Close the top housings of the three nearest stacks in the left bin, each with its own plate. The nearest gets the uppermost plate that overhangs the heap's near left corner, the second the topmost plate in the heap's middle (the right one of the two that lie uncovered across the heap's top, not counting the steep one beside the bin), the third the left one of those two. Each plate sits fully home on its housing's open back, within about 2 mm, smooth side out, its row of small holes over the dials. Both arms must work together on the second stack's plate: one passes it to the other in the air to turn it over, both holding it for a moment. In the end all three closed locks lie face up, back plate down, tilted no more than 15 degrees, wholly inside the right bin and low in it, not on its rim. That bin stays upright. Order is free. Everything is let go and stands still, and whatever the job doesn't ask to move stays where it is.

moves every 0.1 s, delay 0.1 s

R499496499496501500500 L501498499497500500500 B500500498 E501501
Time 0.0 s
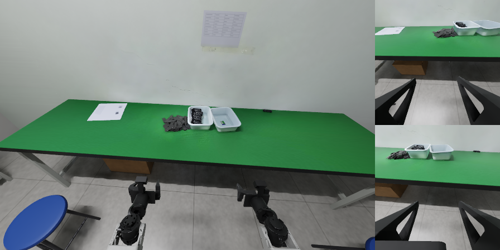C540 R575657326501538592600499500090e567642168 L452653328501537593600502498089e454642169 E500540

R496493496492501501500 L501494499495499499500
R495483495487502501500 L502487497491498499500
R493476495484503501500 L503482497488497499500
R491472495483504502500e503511527 L505477497485497498500
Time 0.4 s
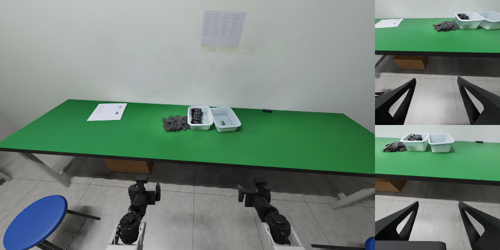C540 R575655324502552585600499498090e567643170 L452652325499549587600502500089e455643170 E500540

R492474493482504501500e632495542 L504479494482496498500
R494482498490500501500 L504481501491497498500
R499483494485501499500e651482551 L504483497486499499500e357487547
R497481488479501500500e642468558 L499482491478498502500e352471562
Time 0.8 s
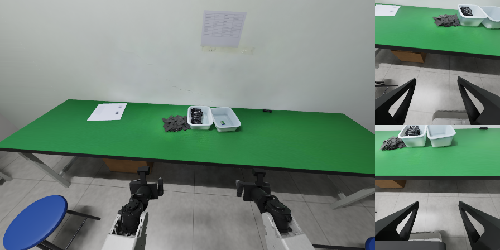C540 R571647324503562578600503493090e577645179 L455646325498559581600497504089e450645178 E500540

R494481488478501499500e616461553 L501484492480499502500e367458555
R494478484479498500500e599451545 L504478489475499501500e392453556
R499486484480499498500e575451535 L499488487477499503500e416453546
R500495486482499497500e551455525 L498496488480500504500e430451536
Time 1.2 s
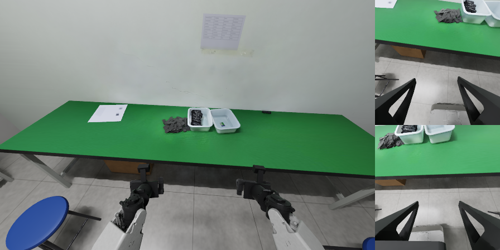C541 R574650321503570571599506490090e600646183 L461649323499567574600495507089e432647184 E500540

R501498491485500496500e528460516 L496500492486501504500e444451524
R501490495492499500500 L495496494487500502500e480462514
R498486497496500501500 L494491498490498502500
R497490496495501500500 L500487502496498500500
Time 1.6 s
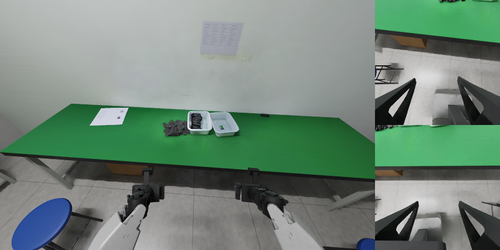C540 R576657322502580559600503492090e616642194 L462659322495580560600500508089e421642194 E500540

R500494498495502498500 L505490502
R497495498494502498500 L499492502
R495488495495500502500 L498486499493499500500e504470504
R497486496495500502500 L498486498493499500500e503470506
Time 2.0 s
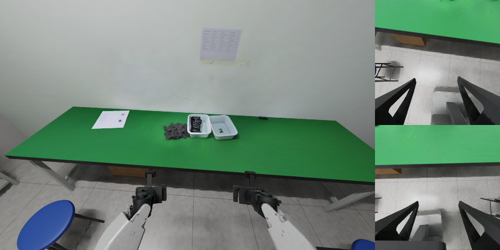C540 R573666318504584555599502490090e611643190 L460667319495582557600500509089e421643191 E500540

R497489497495500500500 L503490501497499499500
R500492499494502497500 L502495503
R497487496495500502500 L501491499493500500500e507471504
R496487496495500502500 L500490498493500500500e503470506
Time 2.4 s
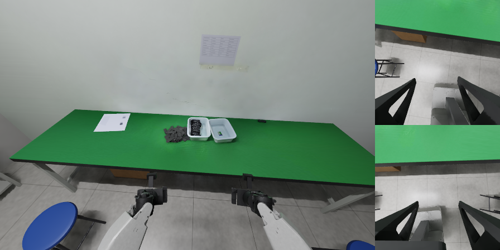C541 R572676317504587550599502489090e608646191 L460677318495586551600501509089e419646192 E500540

R498489497495501500500 L502490502497500499500
R500493499496501497500 L502494503
R498493499494502497500 L498497501
R495490497495501500500 L498493499495503502500e482461513
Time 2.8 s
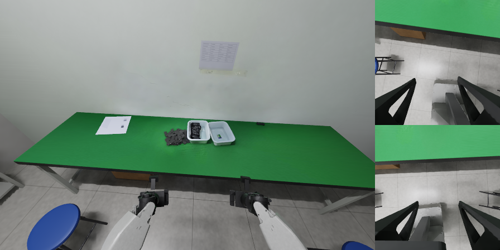C540 R572683317505589545599501487090e607646192 L462685319496588547600500508089e419645195 E500540

R496489498494501500500 L500492499495503501500e480460515
R497487497495500501500 L503489502494507501500
R497489497493501499500 L497491504497504502500
R498491498495501499500 L500492503495508503500
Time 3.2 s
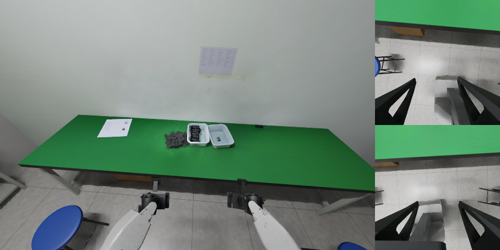C540 R571691317504592539599501487090e605647194 L462692318497591541600502502089e413643200 E500540

R498494499497501499500 L505493500493513503500e468461532
R497494499 L504491501492516504500e450459548
R498496498 L497490506493516505500e441457559
R498498498 L491491510495513505500e453463550
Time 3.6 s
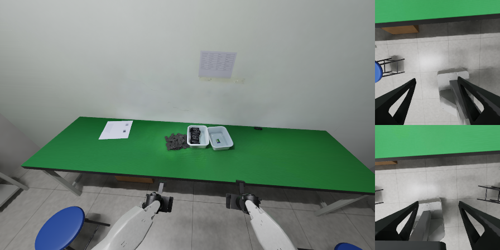C541 R570698316505593536599500485090e601649193 L465699315501595532599503486089e403640208 E500540

R498499498 L493492508495514505500e457461553
L495494507494515505500e461458555
L495495506495512505500e466458552
L494495507495510504500e472461547
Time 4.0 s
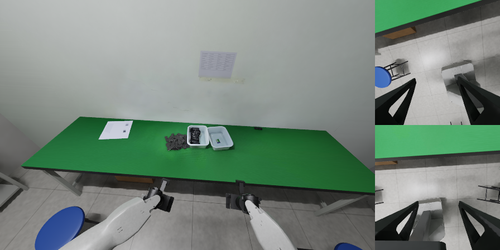C541 R569698316505593536599500485090e601649193 L466697315501597525595507470089e391631224 E500540

L492496508497506503500e480470534
L491497508499503502500e487479521
L491497509
L493499506
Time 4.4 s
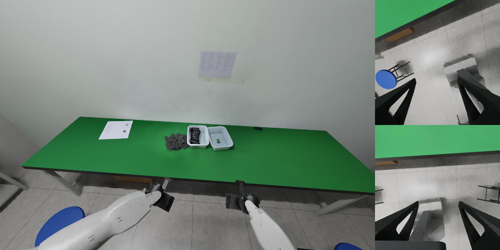C541 R569698316505593536599500485090e601649193 L465695317500598522592508462089e385623234 E500540

L496504500
L497505499
L497505499
L497503500
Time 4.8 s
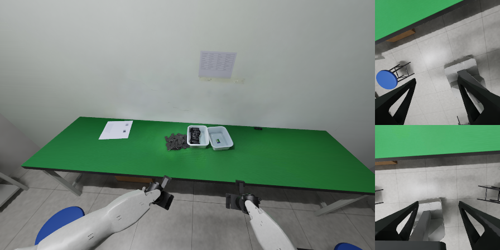C541 R569698316505593536599500485090e601649193 L465695317500597522592508462089e385623235 E500540

L498500500
L499500500
hold
hold
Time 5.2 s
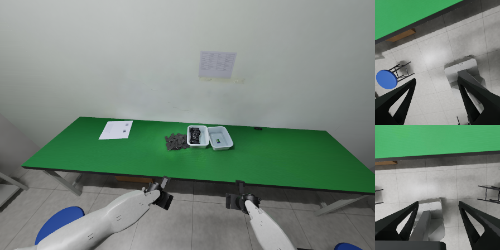C541 R569698316505593536599500485090e601649194 L464696317500597522592508463089e385623235 E500540

hold
B505500500
B510499500
B515499500
B519499500
L500498500 B520499500
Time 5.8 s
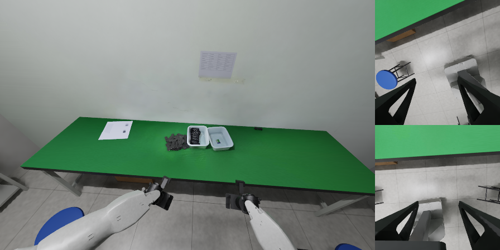C541 R569699316505593536599500485090e601651194 L464698318500597522592508463089e385624235 E500540

L500498500 B520499500
B520499500
B520499500
B520499500
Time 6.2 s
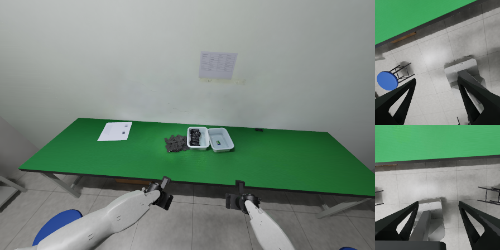C541 R569694314505593536599500485090e601645192 L464692316500597522592508462089e384618234 E500540

B521498500
B521498500
B521498500
B521498500
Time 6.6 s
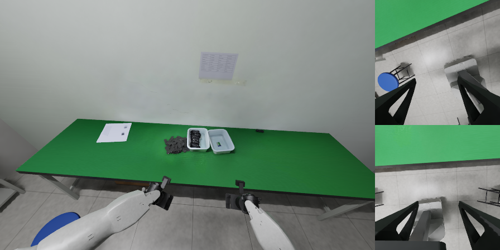C540 R571698318505593536599500486090e604649197 L466696319500597522593508464089e387622235 E500540

B520499500
B520499500
B520499500
B520499500
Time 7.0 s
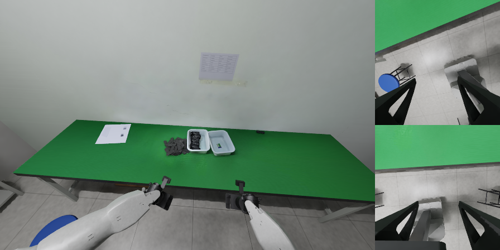C540 R573699318505593536599500485090e605651196 L468697319500597522592508463089e388624236 E500540

B520498500
B520498500
B521498500
L500498501 B521498500
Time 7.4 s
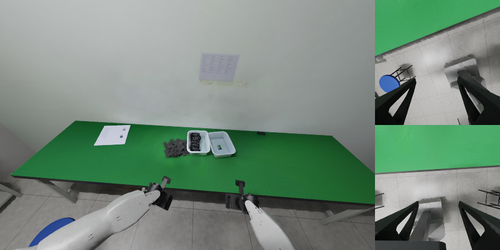C541 R572695317505593536599500485090e604646195 L467693319500597522592508462089e387619236 E500540

L500498500 B521499500
B521499500
B520499500
B520499499
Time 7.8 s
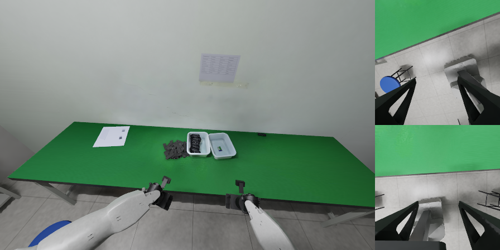C541 R572696314506593536599500484090e602648191 L467695317501597522592508461089e386621236 E500540

B520498500
B520498500
B520498500
B521499500
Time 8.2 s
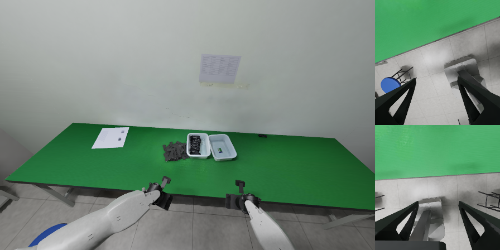C540 R566701317505593536599500486090e599652195 L461699317500597522593508463089e382625234 E500540

B521499500
B521499500
B520499500
B520498500
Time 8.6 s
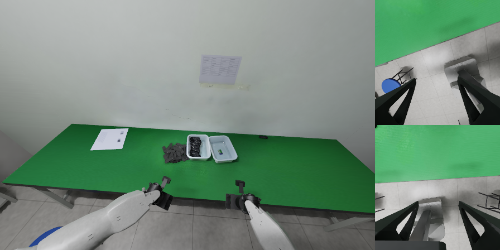C540 R573696317505593536599500485090e605648195 L468695319500597522592508463089e388621236 E500540

B520498500
B520498500
B521498500
B521499500
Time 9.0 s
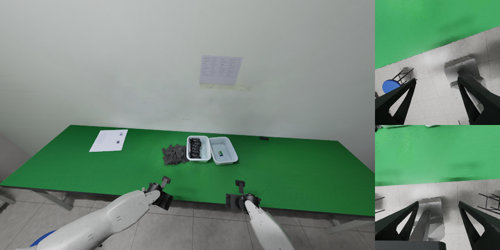C541 R572701317505593536599500486090e605653195 L467700318500597522593508463089e388626234 E500540

B521499500
B520499500
B520499500
B520498500
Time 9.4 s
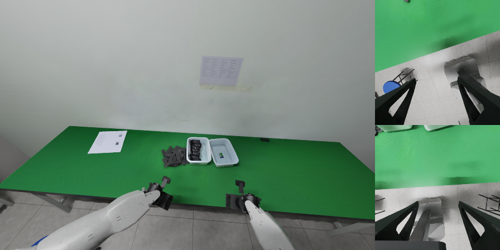C541 R572696315505593536599500485090e604648193 L467694316500597522592508463089e388621234 E500540

B520498500
B521498500
B521499500
B521499500
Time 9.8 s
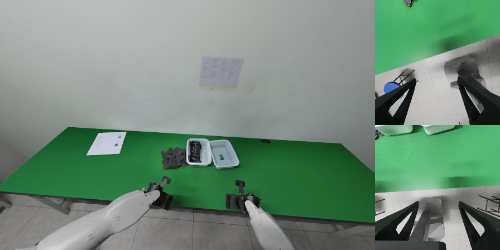C541 R566698317505593536599500485090e598649195 L461696319500597522592508462089e381622237 E500540

B520499500
B520499500
B520498500
B520498500
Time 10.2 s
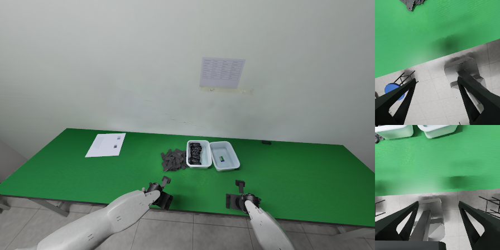C540 R571698317505593536599500486090e603650195 L466696318500597522593508463089e387623235 E500540

B521498500
B521498500
B521499500
B520499500
